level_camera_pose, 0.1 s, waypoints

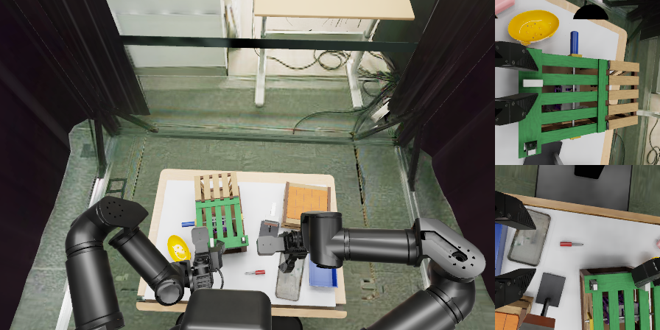R 110 1075 224, -17 98 -1, -8 0 100, 62. L -130 1119 271, -6 87 50, 99 0 12, 36. Camera 1292, 0 88 47, 100 0 0
R527769306483598499492500600062 L468780318494587550599500512036

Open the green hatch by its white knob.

R527769306483599499492500600063 L468779318494586550599500512019
